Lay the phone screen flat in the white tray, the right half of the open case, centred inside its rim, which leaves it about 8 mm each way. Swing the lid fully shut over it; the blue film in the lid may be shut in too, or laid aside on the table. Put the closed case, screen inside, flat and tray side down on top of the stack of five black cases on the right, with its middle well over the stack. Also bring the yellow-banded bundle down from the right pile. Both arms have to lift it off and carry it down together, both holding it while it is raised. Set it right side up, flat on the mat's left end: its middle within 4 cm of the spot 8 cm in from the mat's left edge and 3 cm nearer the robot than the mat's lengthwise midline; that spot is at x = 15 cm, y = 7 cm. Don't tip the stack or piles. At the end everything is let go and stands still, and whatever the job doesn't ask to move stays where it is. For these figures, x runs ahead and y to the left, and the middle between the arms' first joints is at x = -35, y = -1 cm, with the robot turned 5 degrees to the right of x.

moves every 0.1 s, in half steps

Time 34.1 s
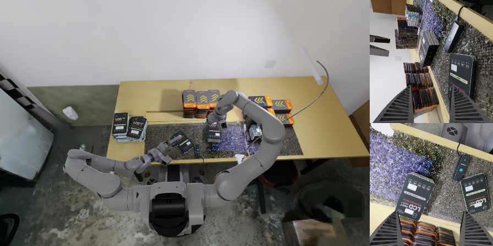C558 R547794428493598520406500467119e595697351 L490814409566538565471593476073e374724347

L487504479506494499500
L491508480507492501500
L497516472509492502500
L500514472510492500500
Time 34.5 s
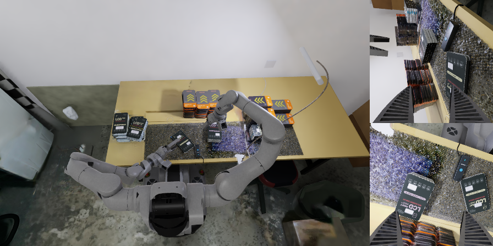C558 R547794428493598520406500467119e595697351 L488816405562534571472594479073e375730346

L500516472507494501500e513550490
L500514474506494499500
L497514479506494499500
L497512482506494499500
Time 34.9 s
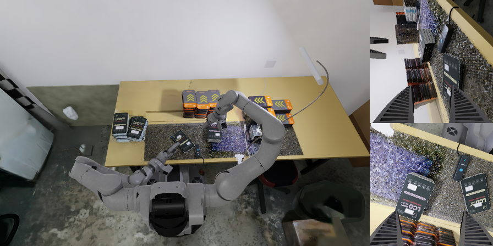C558 R547794428493598520406500467119e595697351 L488819400559531574473595482073e377739344

L499508486506494502500
L501506486506496502500
L501506486504496501500
L499506489506496499500
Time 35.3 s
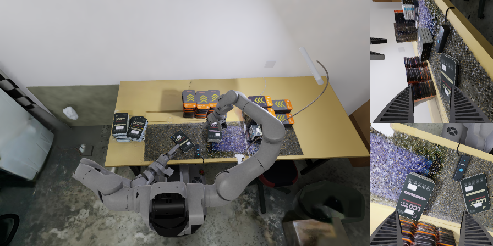C558 R547794428493598520406500467119e595697351 L487820398556529577472595484073e380745344

L499502492e501526483
L499504492e500522482
L496510489502496501500
L498506490
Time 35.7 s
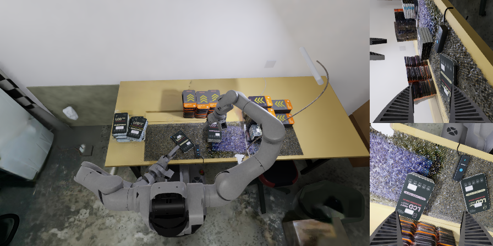C558 R547794428493598520406500467119e595697351 L487821396555528579473595485073e381749341

L499502492504498501500
L499500494506498499500
L499502492e499524479
L499502492503496500500e499524476
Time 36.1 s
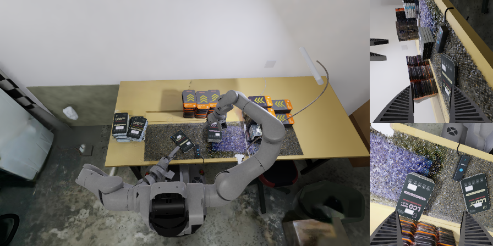C558 R547794428493598520406500467119e595697351 L488821395554525580473596488073e382752339

L495512488
L496508489504496501500
L499502494504498501500
L499502494503498500500
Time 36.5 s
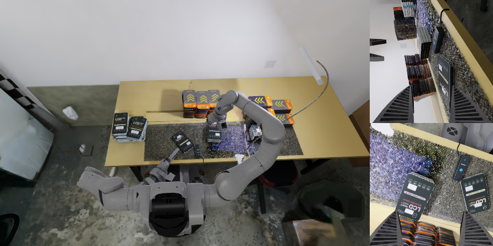C558 R547794428493598520406500467119e595697351 L487824393552525581473595488073e382756337

Le495512481
Le493508484
L497506495
hold
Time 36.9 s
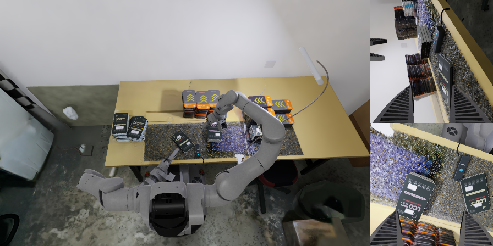C558 R547794428493598520406500467119e595697351 L487823393552524582473596489073e382757335

hold
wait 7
R492506504498496499500e492500509
R468528510497492497500e474500528
R437558513497486495500e450506552
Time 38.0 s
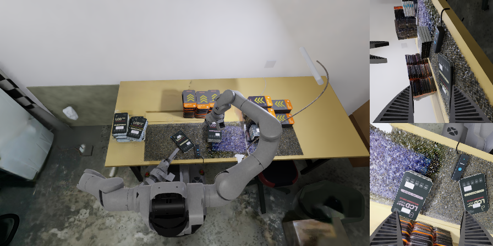C558 R542797429493598519407501463119e591697355 L487823393552524582473596489073e382757335

R405588515495482493500e426514571
R377612508494476492500e403526581
R355626494494472495500e386540579
R341628476494470498500e383550567
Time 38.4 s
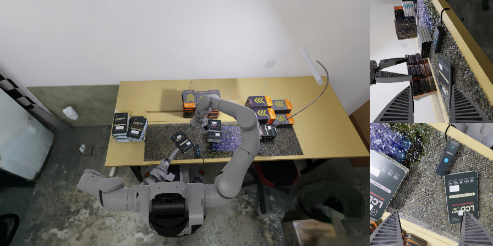C558 R517818431494599515414502449119e574702369 L487823393552524582473596489073e382757335

R346616464494472501500e388552551
R370594460494476501500e407546535
R416560470497484500500e439532517
R464528484499492502500e475516505
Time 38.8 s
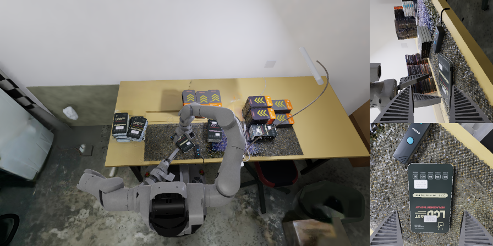C558 R495832425491599511422500437119e558709375 L487823393552524582473596489073e382757335

R494510495
R503506500
R503504500
R503504500
R503504500
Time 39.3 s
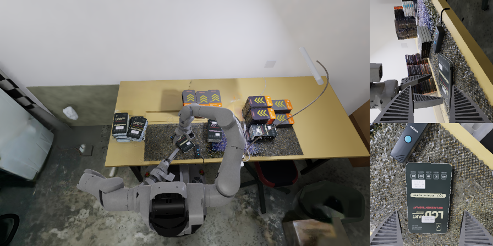C558 R495833425491599511423500437119e558709375 L487823393552524582473596489073e382757335

R503504500
hold
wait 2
R500508500
R500514500
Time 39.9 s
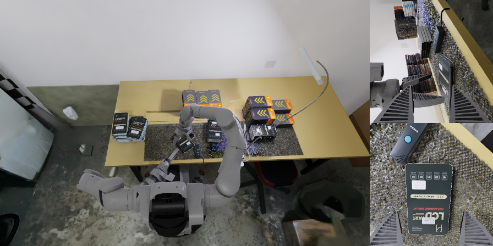C558 R495834425491599511423500437119e558710375 L487823393552524582473596489073e382757335

R500516500
R499514502
R499512502
R499512502
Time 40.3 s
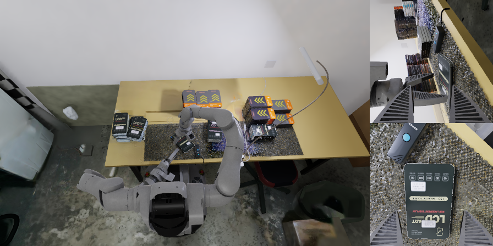C558 R495837425491599511422499437119e557712375 L487823393552524582473596489073e382757335

R499512502
R500510503
R499508502
R499508502
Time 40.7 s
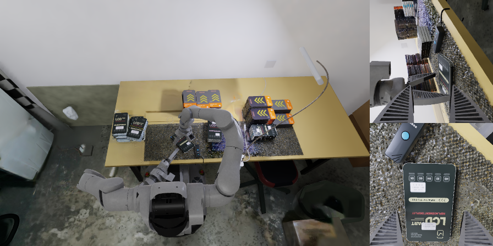C558 R495839425491599511422499437119e557713375 L487823393552524582473596489073e382757335

R499508502
R502506501
R500504500
R499504502
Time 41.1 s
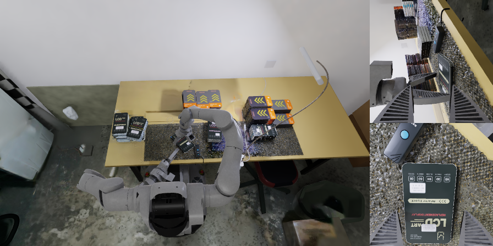C558 R495840425491599511422499437119e557714375 L487823393552524582473596489073e382757335

R499506502
R500506503
R500506500
R499506502
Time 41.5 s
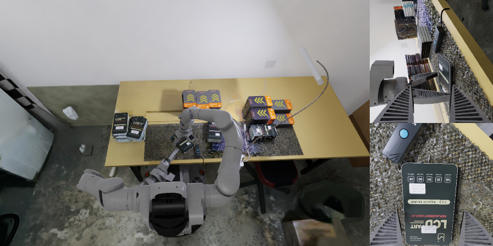C558 R495841425491599511422499437119e557714375 L487823393552524582473596489073e382757335

R499506502
R500504503
R500504500
R499504502
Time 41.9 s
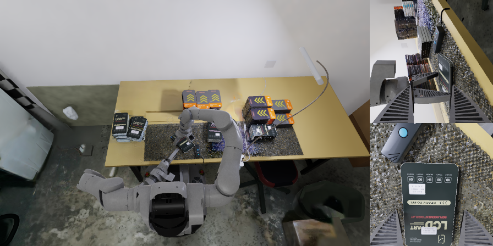C558 R495842425491599511422499437119e556715375 L487823393552524582473596489073e382757335

hold
hold
hold
hold
R500500500501500498468
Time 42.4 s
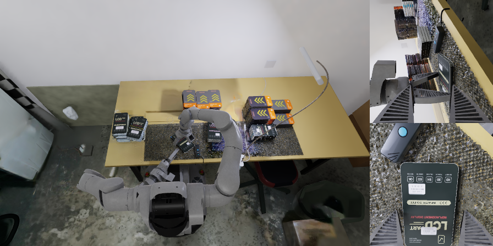C558 R495842425491599511422500437110e556715375 L487823393552524582473596489073e382757335

R500500500501500498468
R498500499500500500486
R498500496499500502492
R498500496499500502492
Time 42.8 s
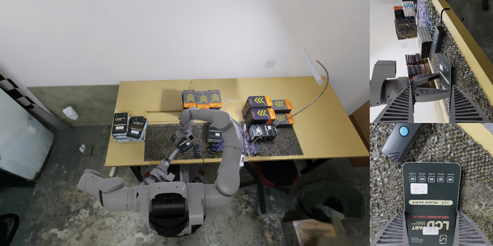C558 R495842425491599511422500437096e556715375 L487823393552524582473596489073e382757335

R500500497498500499492
hold
hold
R503502497
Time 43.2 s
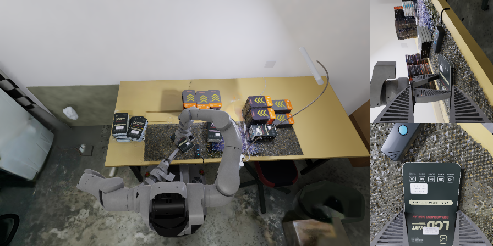C558 R495842425491599511423500437096e556715375 L487823393552524582473596489073e382757335

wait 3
R498498499497514503490
R496496499496530507490
R493496505498536509490
R492494506498536509490
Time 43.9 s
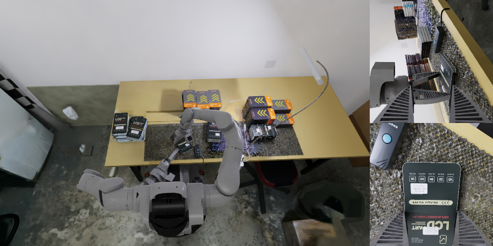C558 R495842425490599510412495453095e559716375 L487823393552524582473596489073e382757335

R492492506493526515490
R495488509491516524490
R501484508489508530490
R508484506488502534490
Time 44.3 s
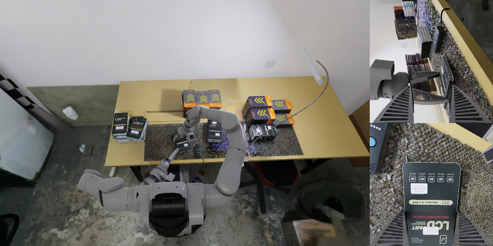C558 R493840425473596504410476462095e564718373 L487823393552524582473596489073e382757335

R509490508492502519490
R509496508
R502498504
hold
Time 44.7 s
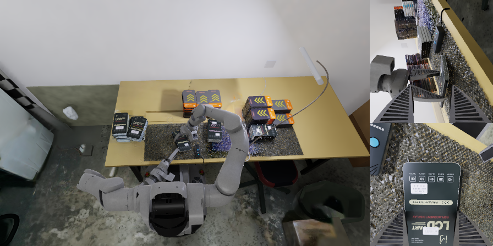C558 R495839425468595502411471464095e567719372 L487823393552524582473596489073e382757335

R499498504
R499498504
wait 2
L502510507500500500460
L504520511500500500460
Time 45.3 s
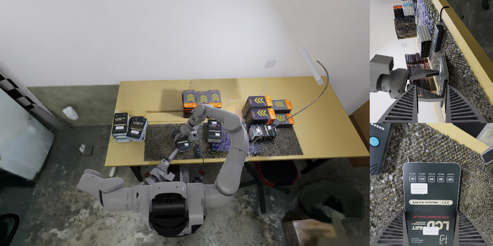C558 R494839426468595502411471464095e567719372 L487824394552524582473596489042e382757335

L507526511500500500478
L508528509
L508528509e500512484
L508528509e497512482
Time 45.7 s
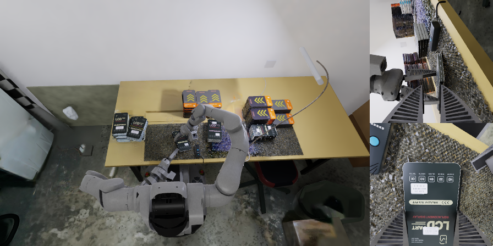C558 R494839426468595502411471464095e567719372 L488829397551523583473596490032e384759334

L503532503
L505528504497502500500
L505516504
L508508506
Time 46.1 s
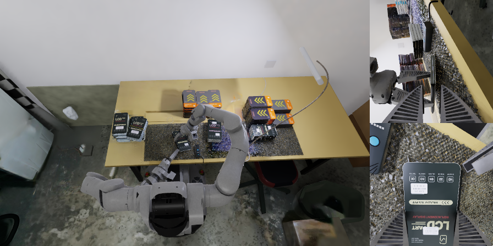C558 R494839426468595502411471464095e567719372 L488833399552524582473596489032e384761333

L510506510
L511506512
L511506512
L511506512
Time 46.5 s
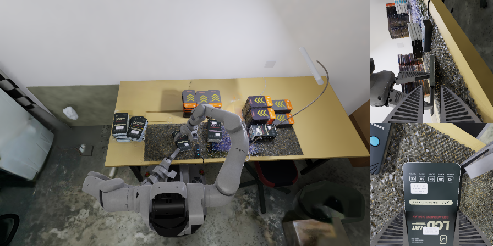C558 R494839426468595502411471464095e567719372 L490834401552524582473596489032e385761333

L510504510e502506494
L509504508e501506493
L507508501
L507506504
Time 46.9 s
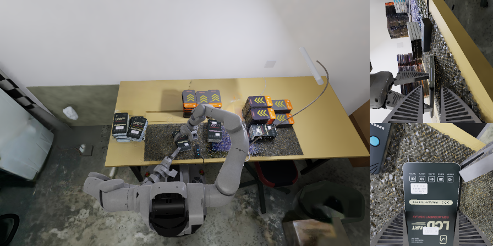C558 R494839426468595502411471464095e567719372 L491835403552524582473596489032e386762333

L508504506
L508504506
L508504506
L508504506
